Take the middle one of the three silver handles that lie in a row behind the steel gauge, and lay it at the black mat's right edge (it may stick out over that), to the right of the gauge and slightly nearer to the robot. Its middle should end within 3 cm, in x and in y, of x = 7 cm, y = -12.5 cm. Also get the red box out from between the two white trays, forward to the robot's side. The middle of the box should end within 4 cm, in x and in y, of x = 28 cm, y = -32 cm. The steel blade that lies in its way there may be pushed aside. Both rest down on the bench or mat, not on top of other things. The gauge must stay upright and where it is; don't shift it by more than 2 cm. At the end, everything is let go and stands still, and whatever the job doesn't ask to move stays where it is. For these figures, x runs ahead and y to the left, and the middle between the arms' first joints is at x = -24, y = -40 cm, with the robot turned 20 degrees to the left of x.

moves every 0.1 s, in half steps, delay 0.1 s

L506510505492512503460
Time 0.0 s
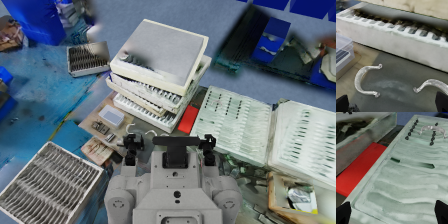C559 R579829401501534594600499500089e572821241 L457832401503536593600501497089e458821242

R507502498 L508516515485524508460
R507502498 L506518521484530513463
R504500498 L501514527485528514484
R506500500 L500516524484528513500
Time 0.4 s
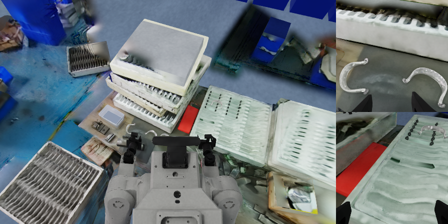C559 R579829401501534594600499500089e572821241 L461836402517545587598503480039e448822246

R504500501 L500516524482528511500
L505516525482530511500
L502516525485530511500
L498516527487528512500
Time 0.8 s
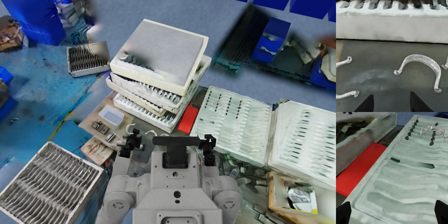C559 R579829401501534594600499500089e572821241 L463840404530556577592504461037e434822255

L496518526484528513500
L501516527484528513500
L495510530485528514500
L489502525494516510500
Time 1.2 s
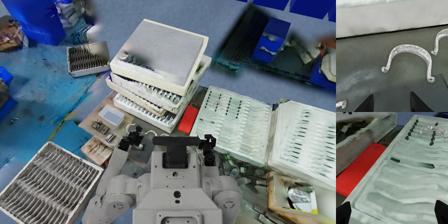C559 R579829401501534594600499500089e572821241 L467846407543568559579503439037e417819270

L488500524495512509500
L496508517491516508500
L500514516488518508500e451472560
L483496523496508507500e462478541
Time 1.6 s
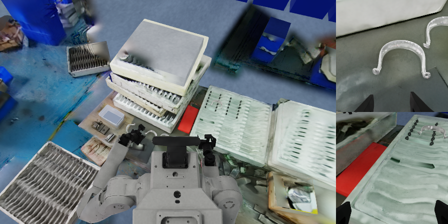C559 R579829401501534594600499500089e572821241 L470849408548574547570500428037e408816280

L480494523499506507500
L491502516495510506500
L497508516492514506500
L494506519493512508500
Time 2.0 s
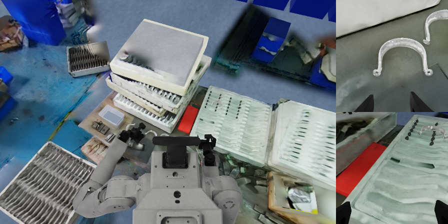C559 R579829401501534594600499500089e572821241 L470850410549577540564499423037e403813287

L486496522498506506500
L486492517e483486520
L489496509
L487496510
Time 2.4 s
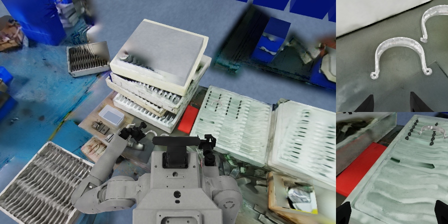C559 R579829401501534594600499500089e572821241 L470851412550579535560498420037e400811292

L492498506
L492498506
L495496506
L496496505
L496498502
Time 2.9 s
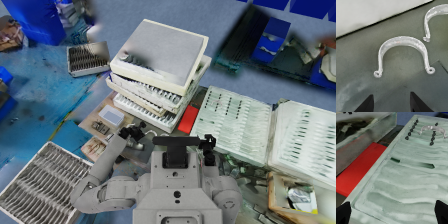C559 R579829401501534594600499500089e572821241 L469850412549579536560498420037e399810293

hold
hold
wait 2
L510522519
L520542538
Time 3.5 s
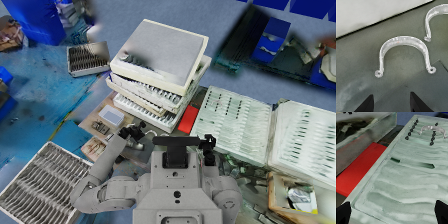C559 R579829401501534594600499500089e572821241 L469850412549579536560499420037e399810293

L516534537
L525528532501498498500
L523532528
L515534529
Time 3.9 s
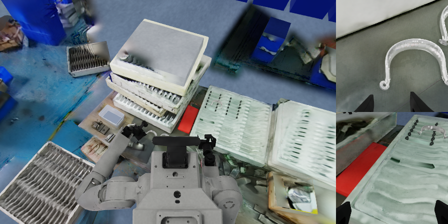C559 R579829401501534594600499500089e572821241 L471859419547581536562499421037e404812298

L515520516
L511516512
L511518512
L509518511
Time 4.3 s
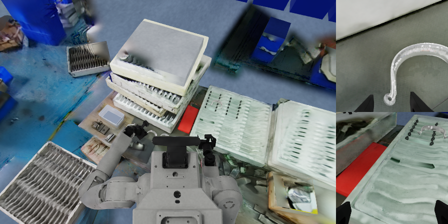C559 R579829401501534594600499500089e572821241 L472864422547581536562499421037e407814301

L512512505
L510508503
L508510507
L508510507
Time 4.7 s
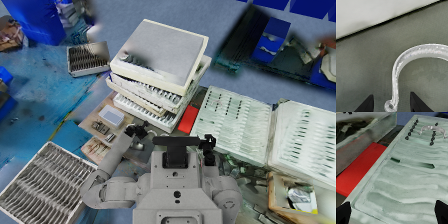C559 R579829401501534594600499500089e572821241 L473867423547581536562499422037e409815302

L509510505
L509512505
L507508504
L507508501
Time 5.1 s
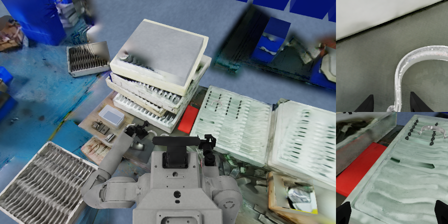C559 R579829401501534594600499500089e572821241 L474868424547580536562499421037e410816302

L507508498
L507508498
L507508498
L507508498
L507508498
L507508498
L505508497
L505508497
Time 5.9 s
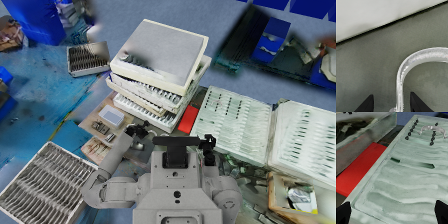C559 R579829401501534594600499500089e572821241 L474868424547580537562499422037e410816303

L505506497
L503504497
L503502497
L503502497
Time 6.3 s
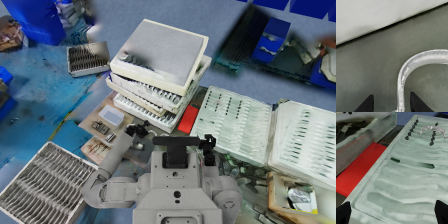C559 R579829401501534594600499500089e572821241 L474868425547580537562500422037e411816303

L503502497
L503502497
L503502497
L503502497
L503502497
L503502497
L503502497
L503502497500500500462
L503502497500500500462
L506502490497502497477
L504502493497502497493
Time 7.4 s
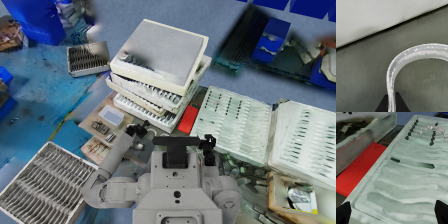C559 R579829401501534594600499500089e572821241 L474868426546580539562502422007e411816303

L504502493498500499493
L504502493498500499493
L501478496
L498452499
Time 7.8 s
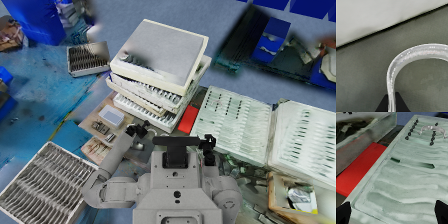C559 R579829401501534594600499500089e572821241 L474868425547580538562500422007e411816303

L494430498
L487414500506498502493
L478438507507498504493
L481472513507498504493
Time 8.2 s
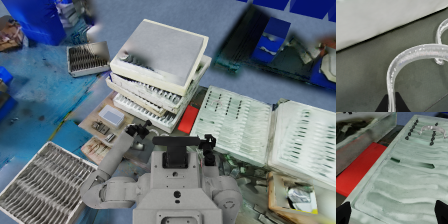C559 R579829401501534594600499500089e572821241 L478858420549580534561497420007e408815302

L483492514506498502493
L487494512
L488492514
L488488516506496502493
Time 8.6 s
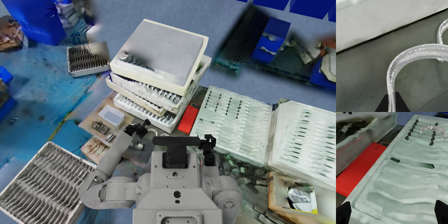C559 R579829401501534594600499500089e572821241 L476857420549580535561498421007e407814301

L492490512
L496494507
L496496505
L497496503
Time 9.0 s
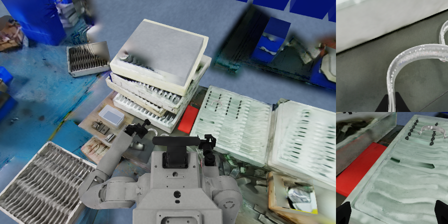C559 R579829401501534594600499500089e572821241 L476857421548580536561499421007e407814301

L497498503
hold
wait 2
L496502470
L493502441
